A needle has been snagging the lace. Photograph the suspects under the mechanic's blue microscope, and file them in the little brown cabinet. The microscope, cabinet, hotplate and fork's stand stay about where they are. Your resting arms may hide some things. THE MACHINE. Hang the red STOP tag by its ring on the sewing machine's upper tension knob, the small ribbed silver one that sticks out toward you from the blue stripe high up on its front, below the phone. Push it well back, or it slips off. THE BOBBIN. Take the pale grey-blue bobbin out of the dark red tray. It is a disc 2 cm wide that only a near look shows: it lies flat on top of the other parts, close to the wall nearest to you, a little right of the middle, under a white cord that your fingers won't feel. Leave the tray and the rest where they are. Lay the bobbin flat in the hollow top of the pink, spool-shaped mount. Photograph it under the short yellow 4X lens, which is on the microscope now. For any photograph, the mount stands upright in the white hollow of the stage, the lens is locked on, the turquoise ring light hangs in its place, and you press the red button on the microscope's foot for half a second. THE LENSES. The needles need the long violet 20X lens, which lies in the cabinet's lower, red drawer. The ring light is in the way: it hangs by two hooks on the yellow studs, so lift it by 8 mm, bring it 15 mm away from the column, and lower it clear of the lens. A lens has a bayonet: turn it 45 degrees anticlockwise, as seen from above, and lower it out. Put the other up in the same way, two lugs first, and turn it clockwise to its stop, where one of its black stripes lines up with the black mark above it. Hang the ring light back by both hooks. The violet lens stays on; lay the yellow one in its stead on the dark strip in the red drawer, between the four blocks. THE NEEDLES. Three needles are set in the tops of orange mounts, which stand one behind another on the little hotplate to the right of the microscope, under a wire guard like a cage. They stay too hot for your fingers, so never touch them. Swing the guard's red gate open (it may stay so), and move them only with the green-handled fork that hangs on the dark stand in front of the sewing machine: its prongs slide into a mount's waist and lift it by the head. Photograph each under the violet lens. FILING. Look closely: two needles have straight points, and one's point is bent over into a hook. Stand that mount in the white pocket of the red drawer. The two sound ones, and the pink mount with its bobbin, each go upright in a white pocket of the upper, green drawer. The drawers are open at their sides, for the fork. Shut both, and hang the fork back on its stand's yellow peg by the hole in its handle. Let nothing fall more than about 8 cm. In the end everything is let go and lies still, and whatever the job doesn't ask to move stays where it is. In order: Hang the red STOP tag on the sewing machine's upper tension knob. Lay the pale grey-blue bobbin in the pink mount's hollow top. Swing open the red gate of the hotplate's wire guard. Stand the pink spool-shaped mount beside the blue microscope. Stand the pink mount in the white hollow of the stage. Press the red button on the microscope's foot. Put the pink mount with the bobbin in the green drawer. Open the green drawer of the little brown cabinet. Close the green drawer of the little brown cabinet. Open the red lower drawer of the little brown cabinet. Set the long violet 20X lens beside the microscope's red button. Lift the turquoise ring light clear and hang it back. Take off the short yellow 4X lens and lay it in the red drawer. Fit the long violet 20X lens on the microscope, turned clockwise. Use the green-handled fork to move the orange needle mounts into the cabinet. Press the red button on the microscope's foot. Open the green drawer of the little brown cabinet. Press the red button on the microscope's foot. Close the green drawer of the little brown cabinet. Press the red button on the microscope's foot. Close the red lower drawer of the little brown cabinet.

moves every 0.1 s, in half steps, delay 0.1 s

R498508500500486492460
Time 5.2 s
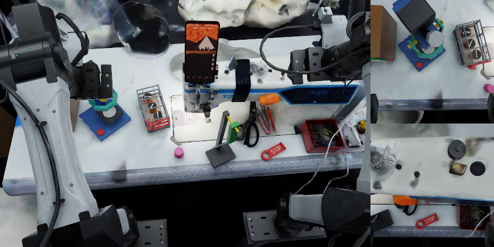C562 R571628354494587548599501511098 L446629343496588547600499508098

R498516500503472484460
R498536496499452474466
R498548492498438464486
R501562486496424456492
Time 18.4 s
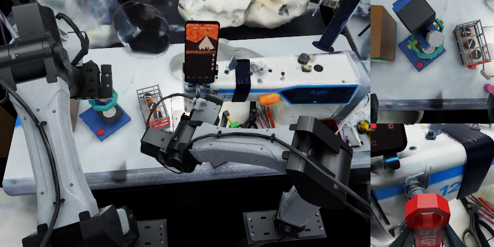C562 R517660348537530588592501461025 L446629343496588547600500508098

hold
hold
R500500508500496500500
R499498516500492498500
R501498516500494500500
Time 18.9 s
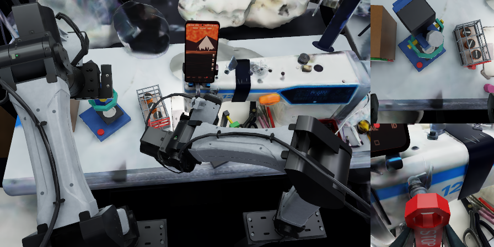C562 R517660348536530588592500462025 L446629343496588547600500508098

R502496508
R500496504
hold
R504498508500494502500
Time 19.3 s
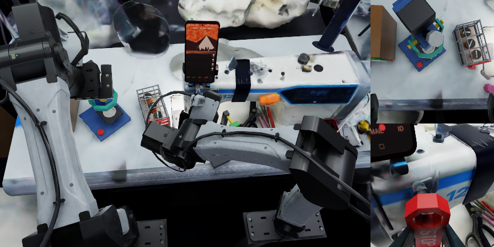C562 R517660350535530589593499463025 L446629343496588547600500508098

R505498516500490502500
R503496514500492502500
R499498512500494502500
R498502506
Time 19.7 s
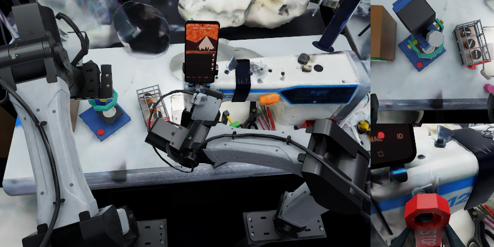C562 R517659351532529590594499467025 L446629343496588547600500508098

R500504502
R502502508
R503502516
R503502514
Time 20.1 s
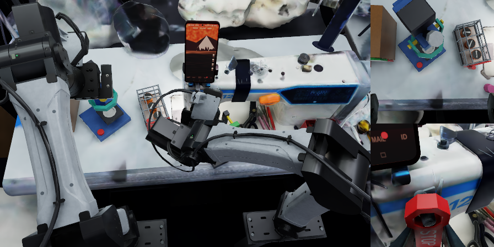C562 R517659353532529590594498467025 L446629343496588547600500508098

R502502508
hold
hold
R500502500498498506500
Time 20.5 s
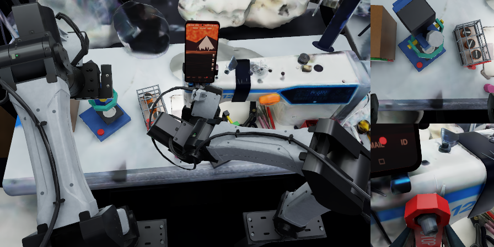C562 R518659354532529590594498467025 L446629343496588547600500508098

R500502498498498504500
R498500498500500500500
R498500498500500498514
hold
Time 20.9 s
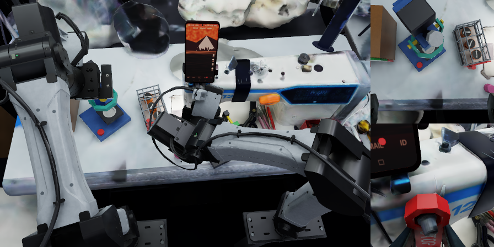C562 R518659354531529590595498468027 L446629343496588547600500508098

R496500500
R486502501500498506492
R486504503500498506495
R488502501500498504494
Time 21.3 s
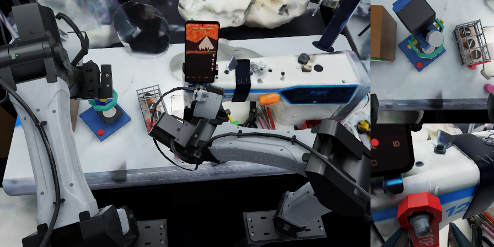C562 R519659354532529590594497467033 L446629343496588547600500508098

R492502500
R494502500
hold
hold
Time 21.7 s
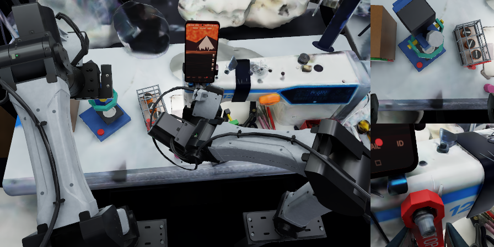C562 R518659354532529590594498467029 L446629343496588547600500508098

hold
hold
hold
R500500494500502500500
R501500488
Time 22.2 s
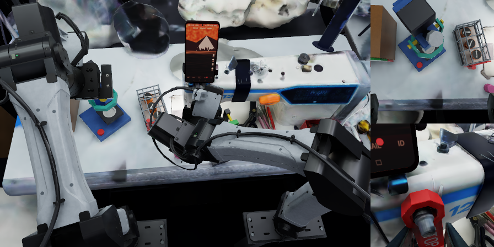C562 R518659354532529590594497467029 L446629343496588547600500508098

R497498482500504500500
R493496476
R491494472
R491492470502502498500
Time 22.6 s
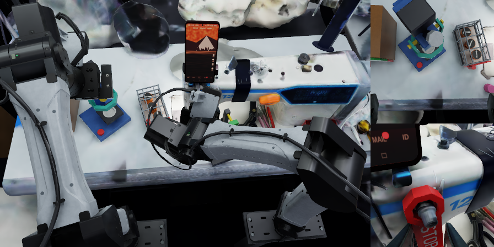C562 R516660352534530589594496466029 L446629343496588547600500508098

R490488465500502498500
R490486461
R480484455498500498500
R472486451496496502500
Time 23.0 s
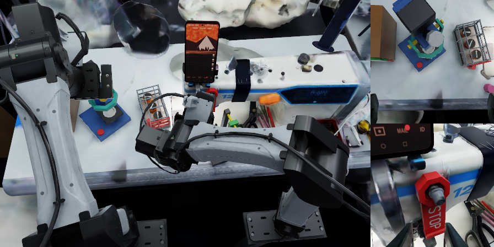C562 R511658347533531589594498466029 L446629343496588547600500508098

R477498443484482501500
R483510435472470499500
R498516416456450494500
R511514398446434493500
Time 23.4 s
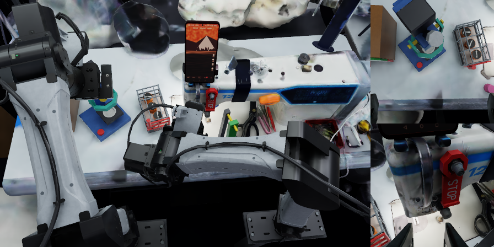C562 R506659339523538589597498476029 L446629343496588547600500508098

R538518382435424487500
R556526373429420481500
R600532381427432476500
R641536389425442474500
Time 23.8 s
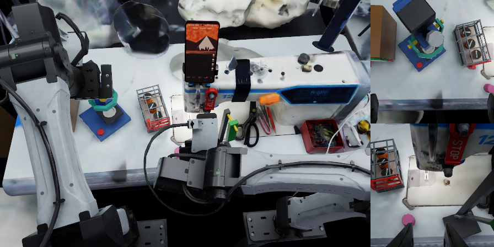C562 R511657323492563577599498512029 L446629343496588547600500508098

R666532426435466475500
R674528456447484477500
R649530485463490482500
R620530496473486487500
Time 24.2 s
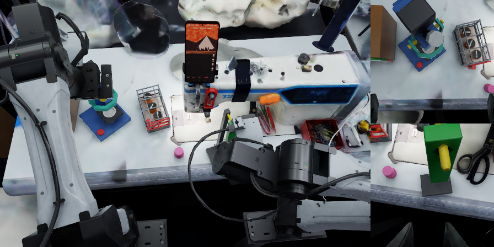C562 R533657315484582555597502525029 L446629343496588547600500508098

R590530502482482491500
R568526505488476493500
R554528507492472496500
R543524512498470498500
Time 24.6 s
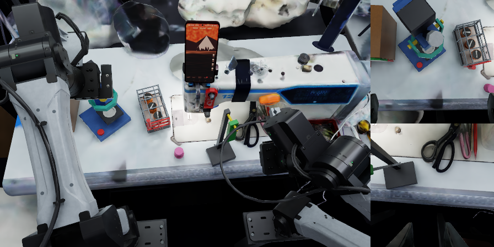C562 R552658319490587549599502517029 L446629343496588547600500508098

R541522518502470500500
R541522524506468498500
R558514537512472495500
R574510548514474491500
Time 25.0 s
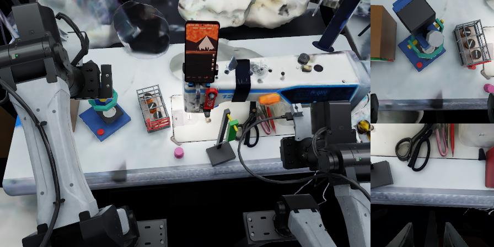C562 R565661322493588547599500514029 L446629343496588547600500508098

R610520553509480486500
R637532557505484482500
R647538557503488486500
R647536557503490488500
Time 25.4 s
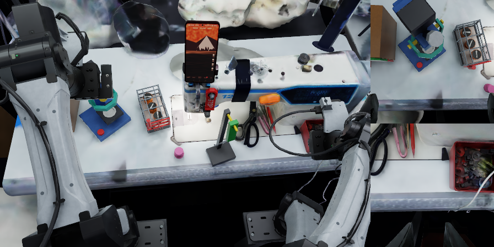C562 R590668329499591542600497509029 L446629343496588547600500508098

R628534554506492492500
R612536551508496492500
R570552541508496496500
R543568532504496502500
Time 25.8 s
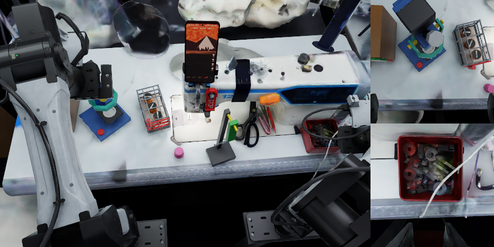C562 R607676334499593538600498508029 L446629343496588547600500508098

R513558523504496504500
R493552514502496506500
R486528507504496504500
R486514503506496504500
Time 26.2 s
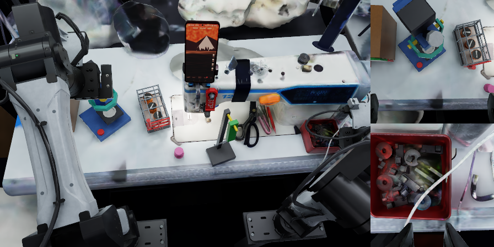C562 R612685338499593537600498508029 L446629343496588547600500508098

R484508501504496504500
R482510499504496506500
R480510497502496506500
R478510497502496506500
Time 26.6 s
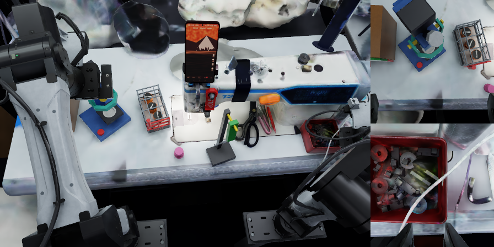C562 R613685338500593538600497508029 L446629343496588547600500508098

R480506497502498506500
R486502499
R492496502
R496494502
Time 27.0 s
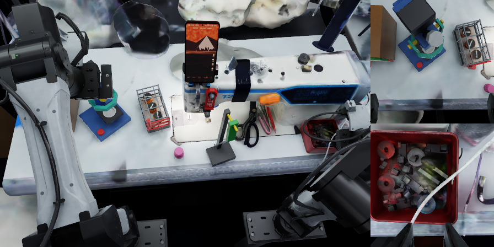C562 R610687337496592538600500509029 L446629343496588547600500508098

R498494502
hold
hold
hold
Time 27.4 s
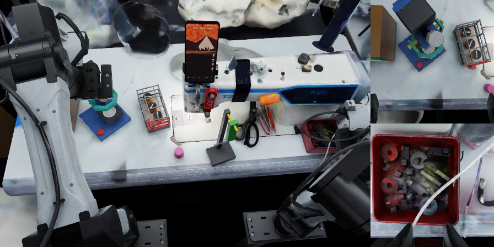C562 R610686338497592539600500510029 L446629343496588547600500508098

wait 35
R506506508502500498500
R509514514504502496500
R509522520504502496500
R509530520
R503534518500500500500
